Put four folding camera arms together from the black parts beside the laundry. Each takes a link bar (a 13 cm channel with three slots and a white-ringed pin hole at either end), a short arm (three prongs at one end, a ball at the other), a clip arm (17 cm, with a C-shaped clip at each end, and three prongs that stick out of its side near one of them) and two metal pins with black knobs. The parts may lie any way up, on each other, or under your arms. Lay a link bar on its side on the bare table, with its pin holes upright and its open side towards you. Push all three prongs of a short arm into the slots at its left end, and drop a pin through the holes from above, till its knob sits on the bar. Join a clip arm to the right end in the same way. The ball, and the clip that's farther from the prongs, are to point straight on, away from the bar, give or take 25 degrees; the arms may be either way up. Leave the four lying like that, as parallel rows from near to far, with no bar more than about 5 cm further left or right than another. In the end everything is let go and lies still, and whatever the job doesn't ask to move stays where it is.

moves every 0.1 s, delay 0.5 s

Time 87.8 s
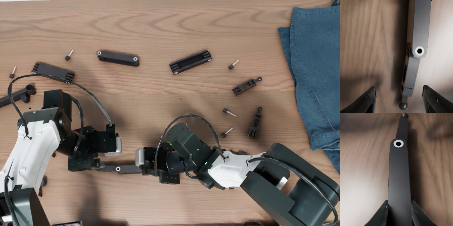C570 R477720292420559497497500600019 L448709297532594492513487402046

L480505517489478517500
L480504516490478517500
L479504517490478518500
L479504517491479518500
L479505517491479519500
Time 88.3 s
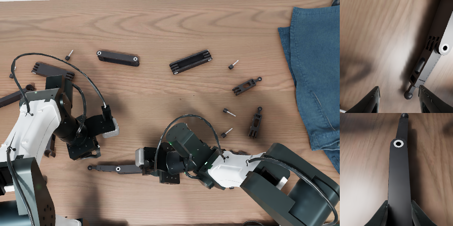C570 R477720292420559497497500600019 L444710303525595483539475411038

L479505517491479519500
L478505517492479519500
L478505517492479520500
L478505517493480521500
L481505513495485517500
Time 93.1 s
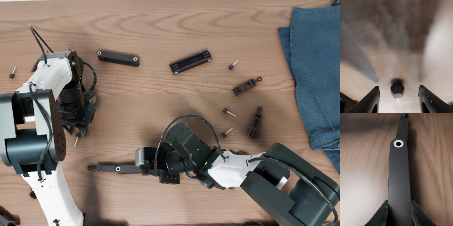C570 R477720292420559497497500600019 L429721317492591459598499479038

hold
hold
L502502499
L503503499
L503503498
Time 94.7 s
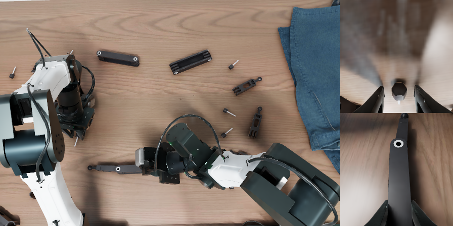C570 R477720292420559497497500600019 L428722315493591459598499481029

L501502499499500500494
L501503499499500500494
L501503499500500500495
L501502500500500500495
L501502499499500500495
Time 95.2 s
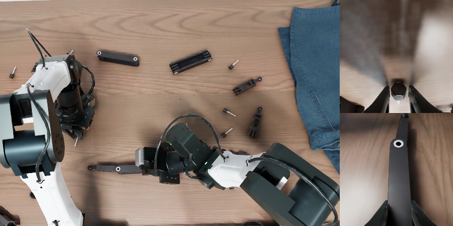C570 R477720292420559497497500600019 L428722315493591459598499481018

L501503499499500500495
L500502500500500500507
L500502500
L500495502501500500500
L500488504502500500500
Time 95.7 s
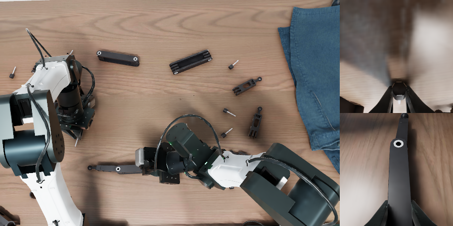C570 R477720292420559497497500600019 L428722315493591458598498481012

L498478504503500500500
L496469505505499500500
L500463499506500494500
L504459497508501488500
L508462493509503481500
L514469489509506476500
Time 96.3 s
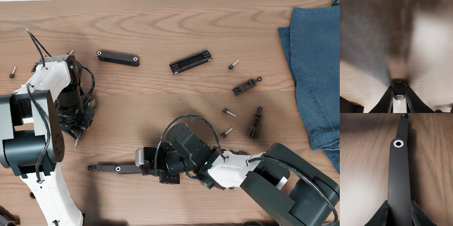C570 R477720292420559497497500600019 L428722315493591458598498481012

L517476489510508474500
L520478489512508473500
L520479491514509473500
L520480493517509473500
L520481495520509474500
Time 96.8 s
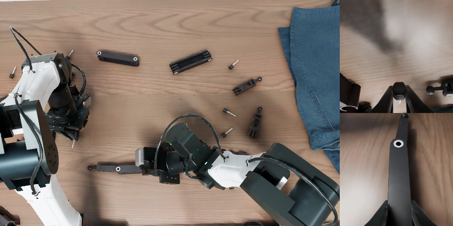C570 R477720292420559497497500600019 L429714311504592461597488481012

L521481496521508475500
L521481497523508476500
L520481497524508477500
L520481497526508478500
L519481498527507479500
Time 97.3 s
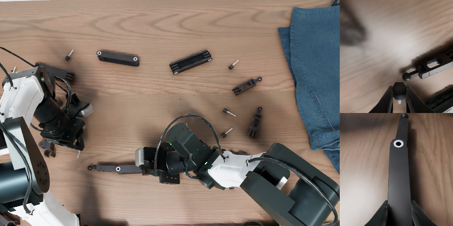C570 R477720292420559497497500600019 L434711304530590468587460472012

L519480499528507481500
L519480499530506482500
L518480500531506483500
L517480500531505484500
L517481500532504486500
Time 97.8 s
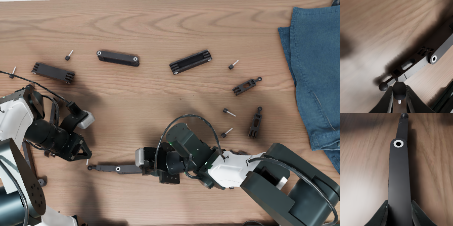C570 R477720292420559497497500600019 L441709298553583484572446457012

L517480500533504487500
L516480500533503488500
L516481500533502489500
L515484499533501489500
L515486499533500490500
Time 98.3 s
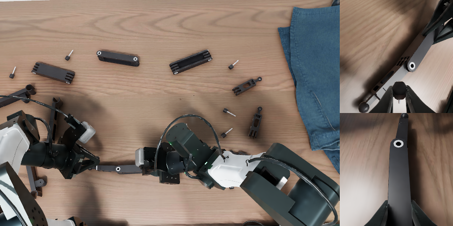C570 R477720292420559497497500600019 L447708293569572504558448438012

L514488500534499492500
L513487500534499493500
L512487500532498493500
L511488502530498494500
L507488504525498495500
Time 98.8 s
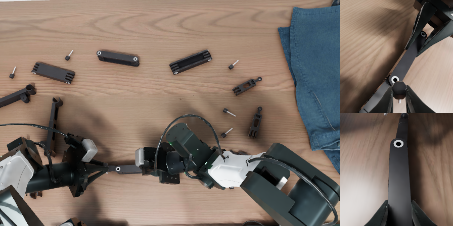C570 R477720292420559497497500600019 L453707289579557524551463423012

L502489508519498497500
L497492511516498499500
L496495511513499500500
L496496510512499501500
L495497510511499501500
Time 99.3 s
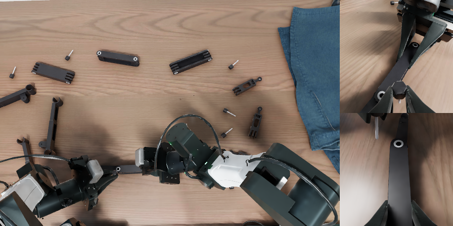C570 R477720292420559497497500600019 L459708285582540541550484415012

L496495508509499500500
L497494507507499499500
L497492506506499500500
L498492506505499499500
L498492506505499499500
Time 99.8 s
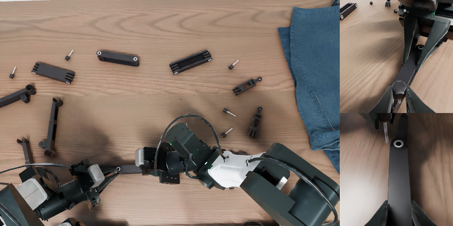C570 R477720292420559497497500600019 L459709287582534547550498414012

L498492505505499499500
L498493505505499500500
L497494505504499501500
L498496503
L498498502
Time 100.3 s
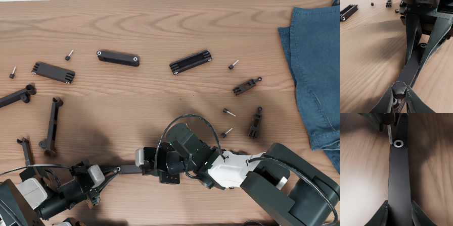C570 R477720292420559497497500600019 L459710288581533548550500414012

L498500501
L498500501
hold
hold
hold
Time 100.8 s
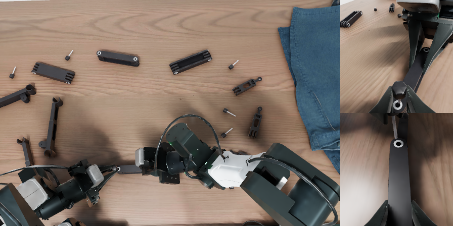C570 R477720292420559497497500600019 L458708289581531550551504414012

L500502503497502498500
L500505504494503495500
L501505503494503496500
L503503500497503498500
L504501499
L503501498
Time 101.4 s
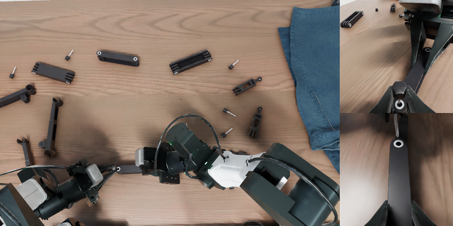C570 R477720292420559497497500600019 L458708289581531550552504414012

L503501498
L503501498
L503501499
L502501499
hold
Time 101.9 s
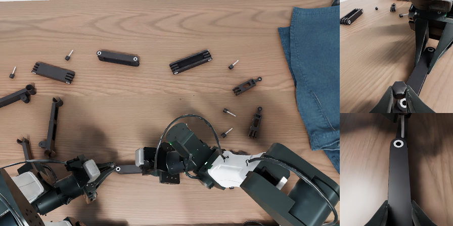C570 R477720292420559497497500600019 L457709291582530548551499414012

hold
hold
L500501499503499502500
L500501499506498504500
L501500497504498502500
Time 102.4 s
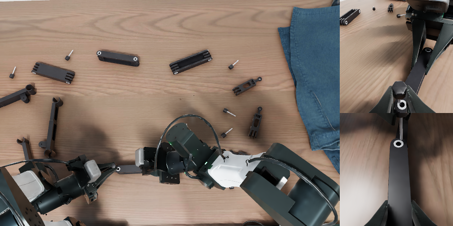C570 R477720292420559497497500600019 L458709290583530547549498413012

L502499496
L502499497
L502499497
L501499497
L501499498
L501499499
